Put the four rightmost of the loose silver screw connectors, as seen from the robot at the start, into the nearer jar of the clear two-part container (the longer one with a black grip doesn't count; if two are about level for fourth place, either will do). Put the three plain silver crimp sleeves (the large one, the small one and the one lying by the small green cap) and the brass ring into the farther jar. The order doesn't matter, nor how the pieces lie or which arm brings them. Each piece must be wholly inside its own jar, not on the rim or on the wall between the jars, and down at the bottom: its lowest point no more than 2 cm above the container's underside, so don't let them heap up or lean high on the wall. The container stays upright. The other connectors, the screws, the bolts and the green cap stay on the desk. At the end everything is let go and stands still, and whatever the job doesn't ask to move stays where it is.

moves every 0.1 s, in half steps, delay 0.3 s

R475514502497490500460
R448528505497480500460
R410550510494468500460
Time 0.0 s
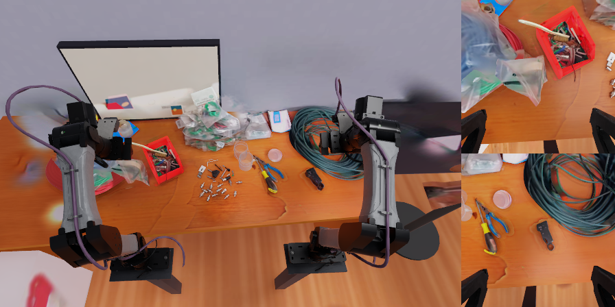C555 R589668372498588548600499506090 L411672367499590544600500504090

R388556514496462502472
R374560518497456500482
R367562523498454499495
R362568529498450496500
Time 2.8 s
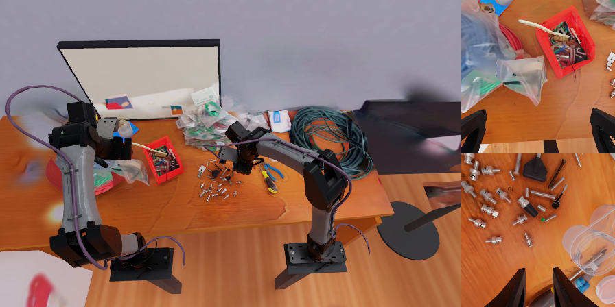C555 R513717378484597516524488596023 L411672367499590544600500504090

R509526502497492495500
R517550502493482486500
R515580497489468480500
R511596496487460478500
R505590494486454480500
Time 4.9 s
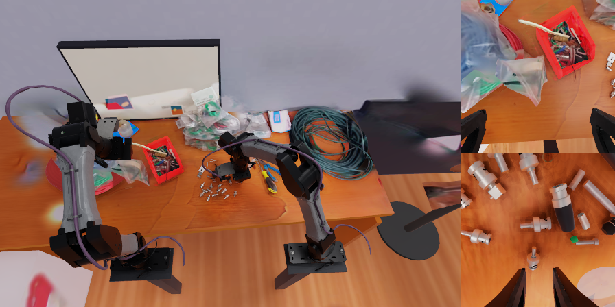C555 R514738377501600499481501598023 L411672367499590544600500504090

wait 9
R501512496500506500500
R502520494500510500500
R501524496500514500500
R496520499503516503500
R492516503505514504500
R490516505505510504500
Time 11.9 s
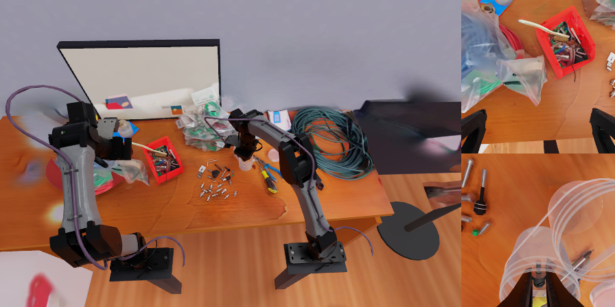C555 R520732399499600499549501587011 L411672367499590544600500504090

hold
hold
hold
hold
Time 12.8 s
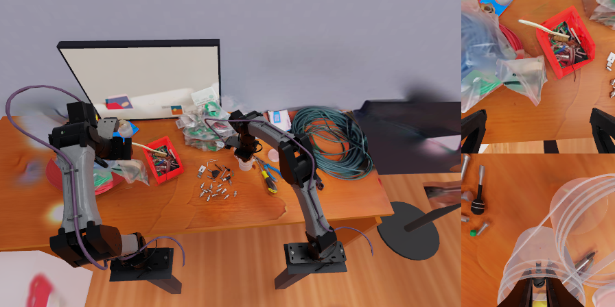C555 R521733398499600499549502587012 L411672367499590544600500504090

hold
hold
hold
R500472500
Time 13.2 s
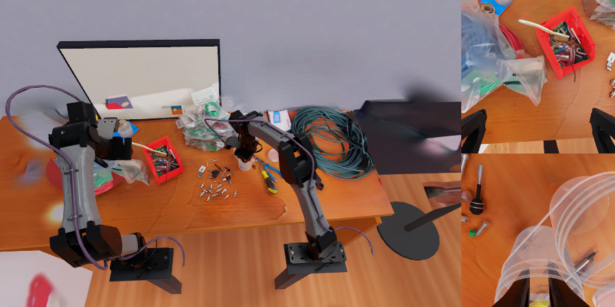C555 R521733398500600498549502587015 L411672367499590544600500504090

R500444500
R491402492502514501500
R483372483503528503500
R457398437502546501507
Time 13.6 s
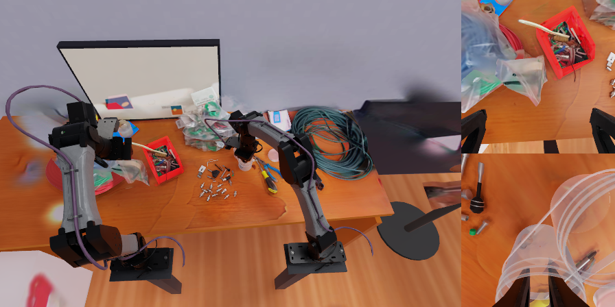C555 R521732398500600497549502587015 L411672367499590544600500504090

R432432392497558500507
R424488374496570499505
R423526387500578500500
R448556434505584504500
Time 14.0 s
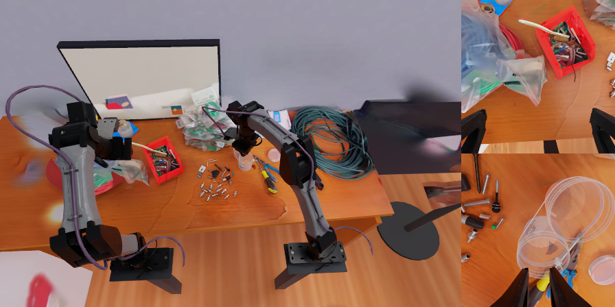C555 R516719393501600499563501577021 L411672367499590544600500504090

R461568475509586508500
R470556504514576512500
R469546515515564513500
R470530516514542512500
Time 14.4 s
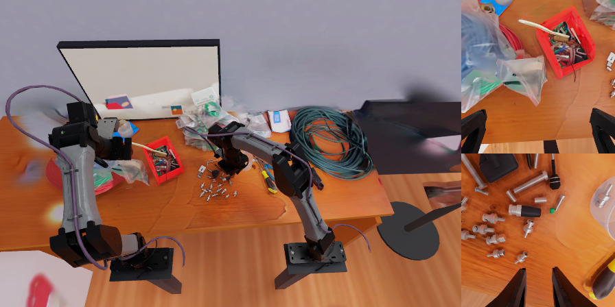C555 R508730375507600493585497552022 L411672367499590544600500504090

R475522513511526512500
R479512509508512509500
R485508503505506507500
R485500503503502505500
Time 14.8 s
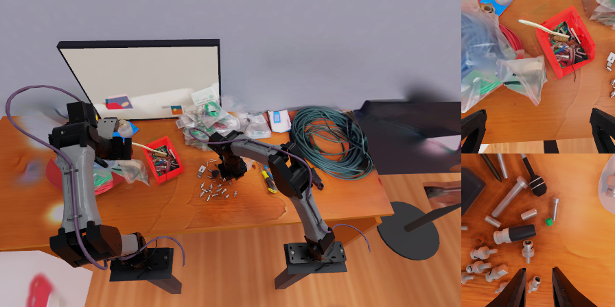C555 R507736376504600497596497529022 L411672367499590544600500504090

R489498501
R489498498
R490498497
R491498498
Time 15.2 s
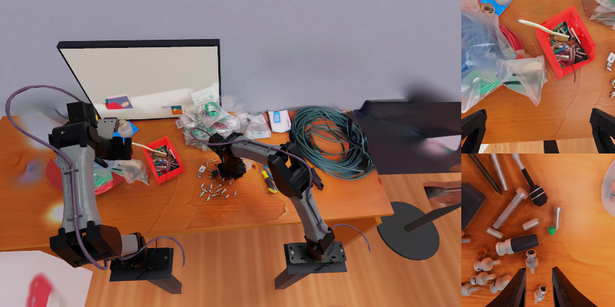C555 R506738377502600499597499525022 L411672367499590544600500504090

R493498499
hold
hold
hold
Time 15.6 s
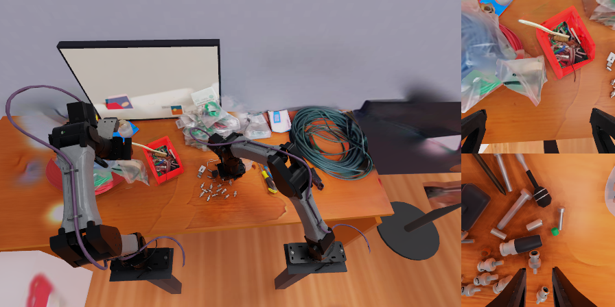C555 R505738377501600499597499525022 L411672367499590544600500504090

R500506497
R498514496
R498518493
R497520495
R497516497
R498516499
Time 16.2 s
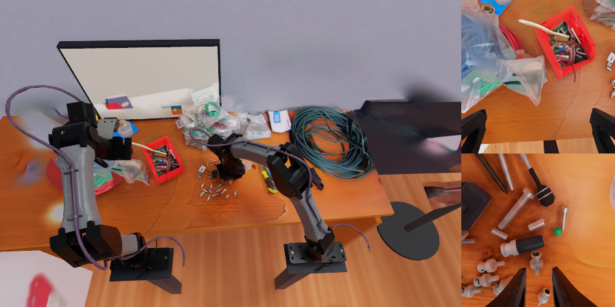C555 R505739377501600499597499526022 L411672367499590544600500504090

R500518500
R501520498
R501520498
R503516500
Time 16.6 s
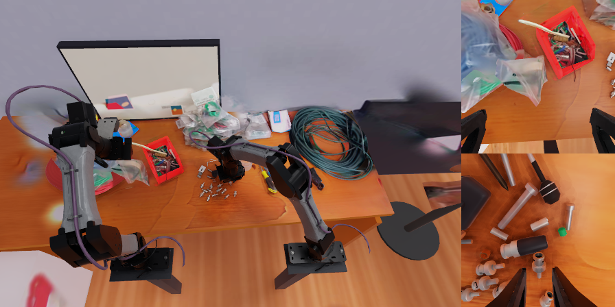C555 R504741376500600500597500526022 L411672367499590544600500504090

R501512498
R501508498
R503508500
R504508498
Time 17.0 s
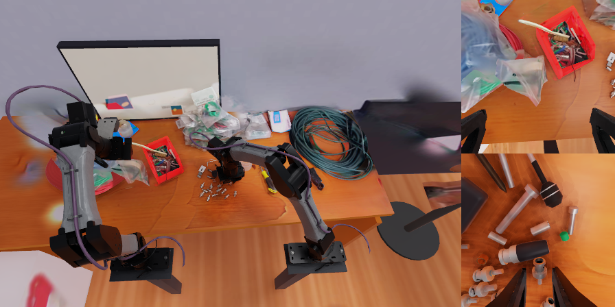C555 R504742376500600500597500526022 L411672367499590544600500504090

R501508498
R501504498
hold
hold
hold
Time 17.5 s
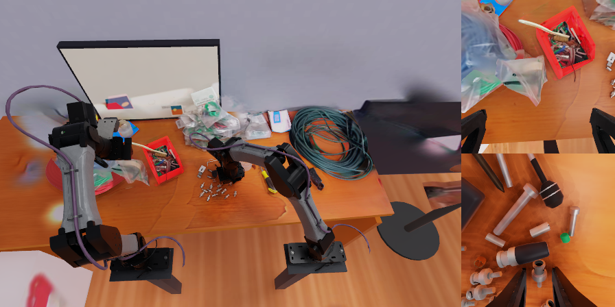C555 R504743376501600499597499526022 L411672367499590544600500504090

R500500500500500500477
R500500500500500500477
R502500501500500500489
R500500500500500500489
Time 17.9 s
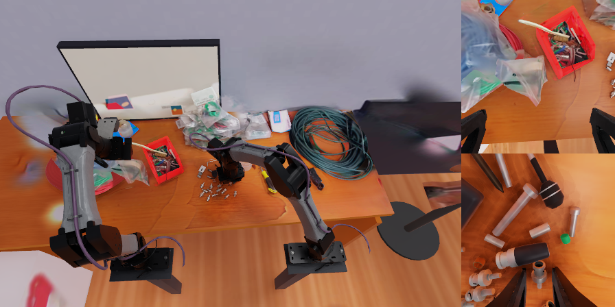C555 R504743376501600499597499526016 L411672367499590544600500504090

R500500500500500500489
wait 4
R500470500500502500490
R500440500500504500490
R499394504502514501490
R497350510505522504490
R517334533505532504490
R545330549505538504490
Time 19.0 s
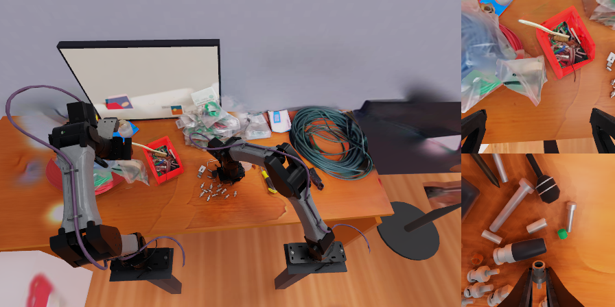C555 R505740376502600497597498524011 L411672367499590544600500504090

R575374570502544501490
R600418586498548499490
R598464579497548497490
R579496571497546497490
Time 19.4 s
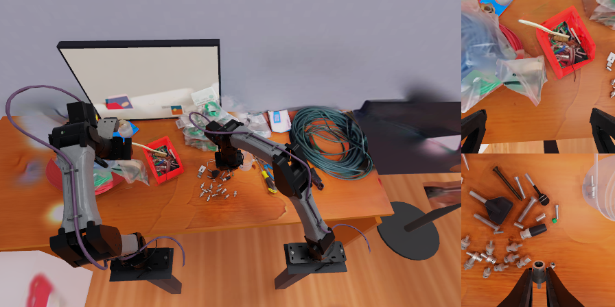C555 R504722382498600501599502511011 L411672367499590544600500504090

R552526544495542496490
R529536530497538497490
R511536518500532500490
R508540512500528500490
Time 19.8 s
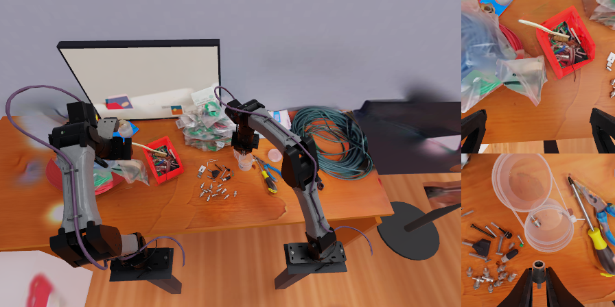C555 R519716396499600501599501485011 L411672367499590544600500504090

R504546511500518500490
R501546511503512500490
R501546511503506500490
R502546513504504501490
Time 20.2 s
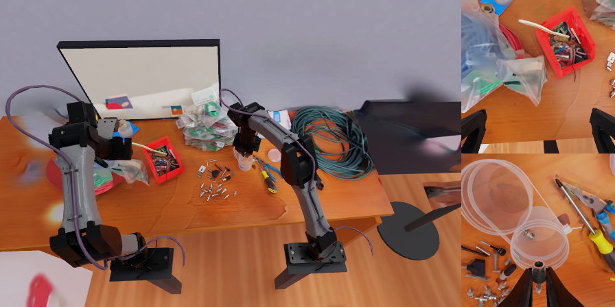C555 R520724397501600498595499470011 L411672367499590544600500504090

R503536515504504501490
R502530513
R501516514
R504506511
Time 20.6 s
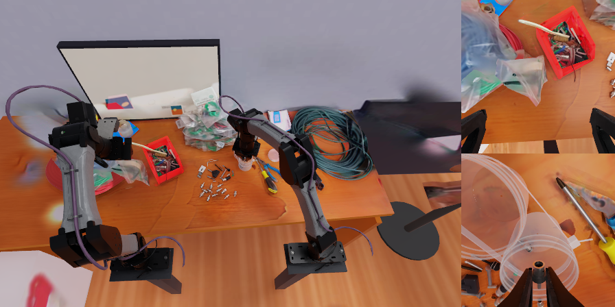C555 R521731397501600497595498468011 L411672367499590544600500504090

R505502510
R506500508
R508500507
R507500504
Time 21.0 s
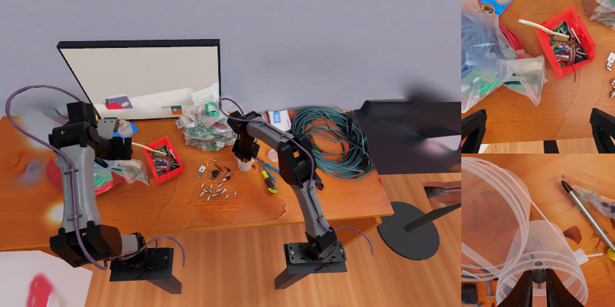C555 R520733398500600499595499468011 L411672367499590544600500504090

R507500504
R505500504
R506500502
R506500502
R503500503
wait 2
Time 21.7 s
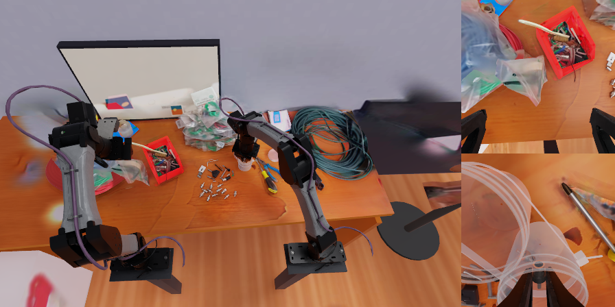C555 R520733398500600499595500467011 L411672367499590544600500504090

hold
R502500501500500500514
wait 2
R500500500500500500492
R500500500500500500492
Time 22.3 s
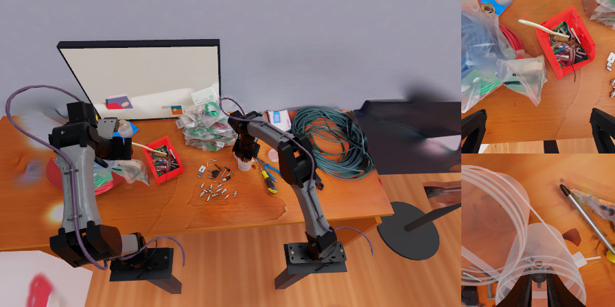C555 R521733398500600499594500467017 L411672367499590544600500504090

R500500500500500500495
hold
hold
hold
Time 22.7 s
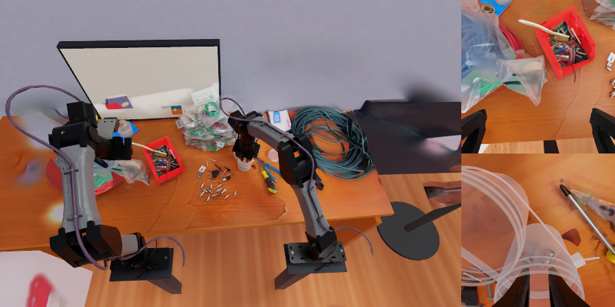C555 R521733398500600499594500467016 L411672367499590544600500504090

R500470500
R500442500
R492400488502506501500
R484372473502510501500
R464398419500520500507
R445424374498526499507
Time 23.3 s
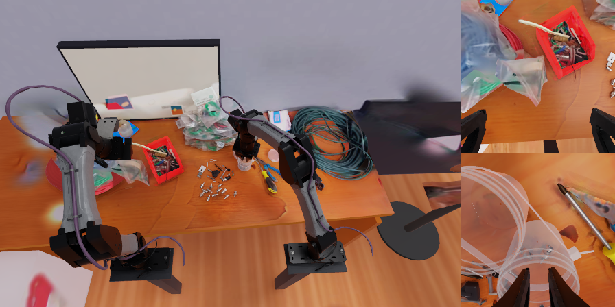C555 R520728399500600499594500466016 L411672367499590544600500504090

R425452338498530499500
R415466338502536501500
R425500367506542505500
R434530390508548507500
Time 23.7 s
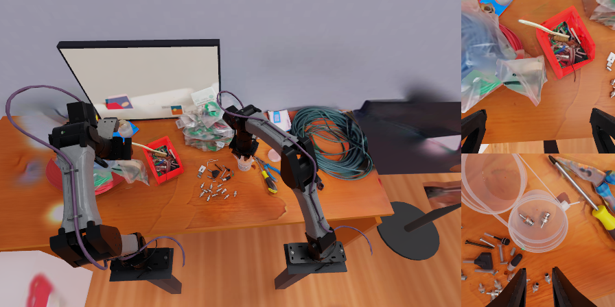C555 R514719384503600497591496458022 L411672367499590544600500504090

R449558430508548509500
R459570462509546511500
R465560488510538513500
R467552498510530513500
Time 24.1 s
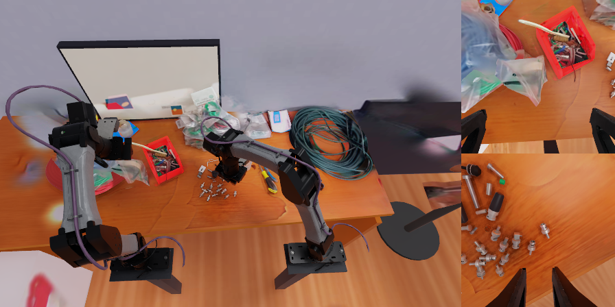C555 R505726362507600496582492444022 L411672367499590544600500504090

R472538502508518512500
R476532498505510510500
R481520494503504505500
R485508493
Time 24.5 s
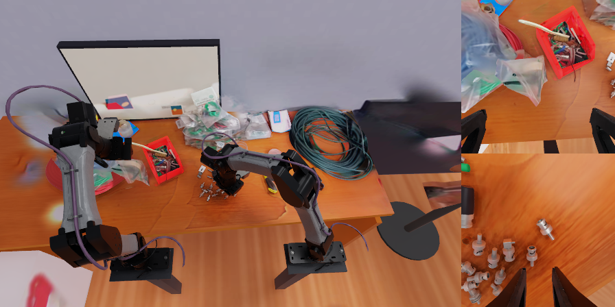C555 R503735361503600499572497431022 L411672367499590544600500504090

R489502491
R494500489
R496500489
R496500489
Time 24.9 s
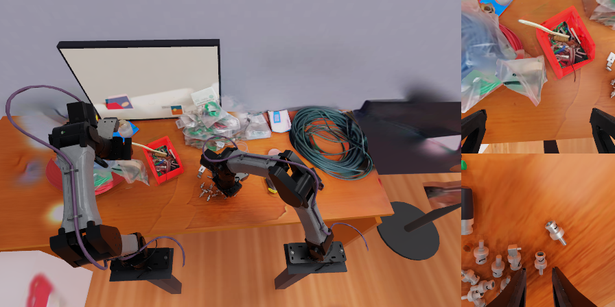C555 R501738362501600500570499429022 L411672367499590544600500504090

R496498489
R497498495
hold
hold
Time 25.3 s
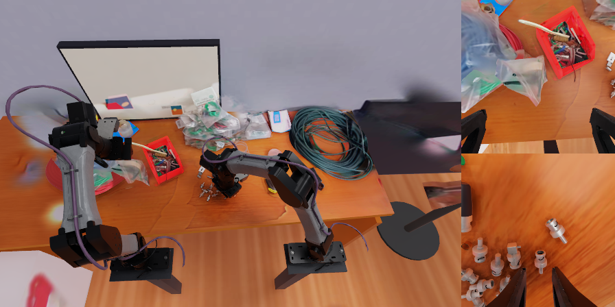C555 R501738361501600500571499429022 L411672367499590544600500504090

hold
R501506498
R501512498
R501518498
R499518502
R496514502
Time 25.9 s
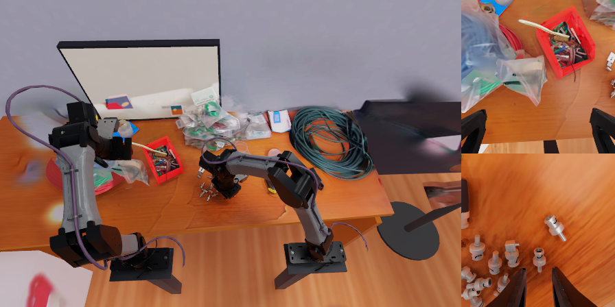C555 R501739360502600500571499429022 L411672367499590544600500504090

R496516502
R496518502
R499520502
R499518502
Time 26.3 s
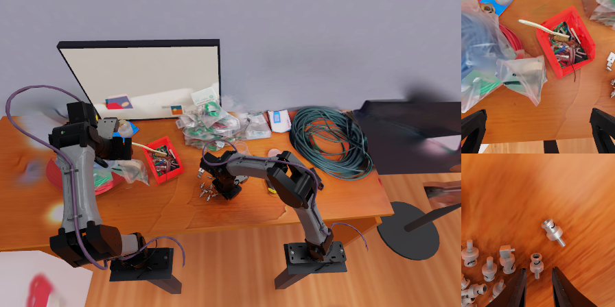C555 R501740360501600500571500429022 L411672367499590544600500504090

R499512502
R499510502
R499508502
R500508500
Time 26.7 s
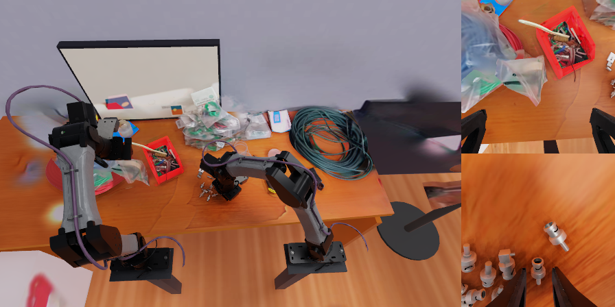C555 R501742360501600500571500429022 L411672367499590544600500504090

R500508500
R500506500
hold
hold
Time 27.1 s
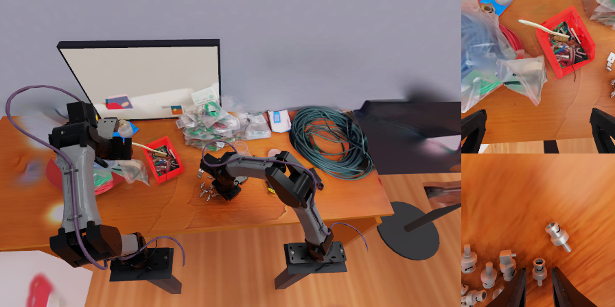C555 R501742360501600500571500429022 L411672367499590544600500504090

hold
hold
R500500500499500502477
R500500500499500502477
R500500500500500500489
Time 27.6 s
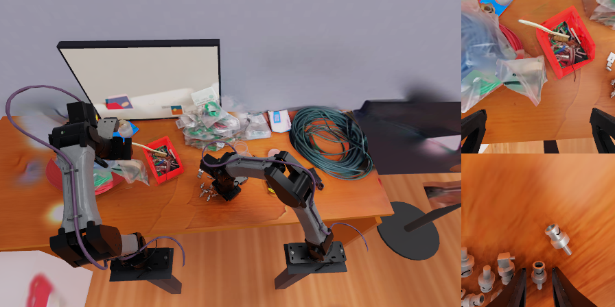C555 R501743360501600500571499429022 L411672367499590544600500504090

R500500500500500500489
R500500500500500500489
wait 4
R500468500
R500438500500498500490
R502390504500494500490
R499346510502492504490
R516330537503488505490
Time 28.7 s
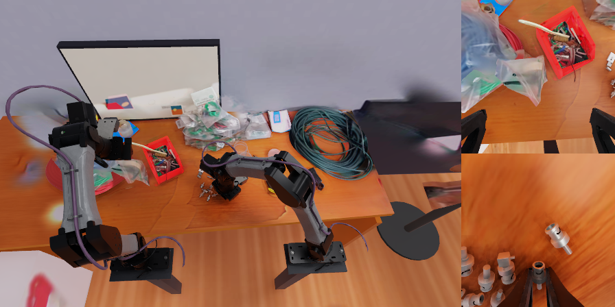C555 R502742360502600499571498429011 L411672367499590544600500504090

R537334558502484504490
R569384591498482499490
R591432609497480495490
R593474609495476493490
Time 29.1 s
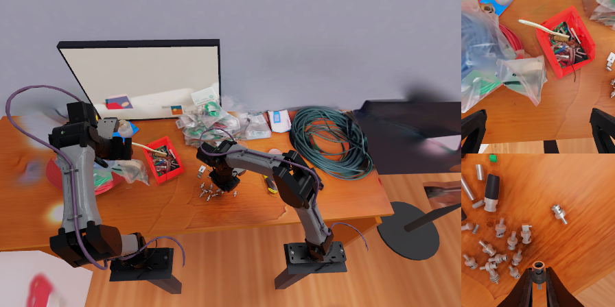C555 R499722366499600501573502432011 L411672367499590544600500504090

R583498606494470492490
R564506592497468495490
R550504586501468498490
R536514557501472498490
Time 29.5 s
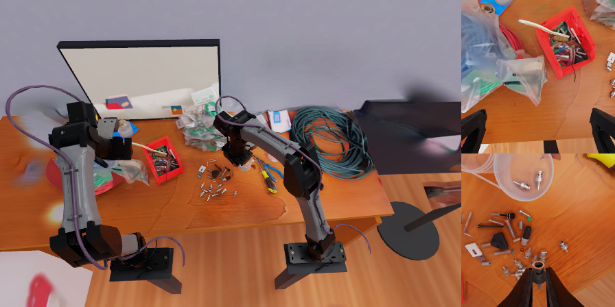C555 R512714384499600501575502434011 L411672367499590544600500504090

R524524539500474500490
R509534521500480500490
R501540514503484500490
R495546509503488500490
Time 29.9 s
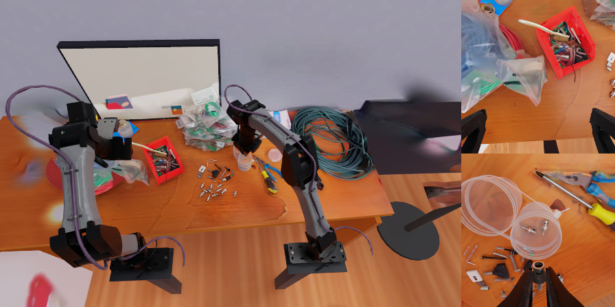C555 R521718397500600499582499443011 L411672367499590544600500504089

R496548507503492500490
R494546510504494501490
R494546510506496502490
R492538512506496502490
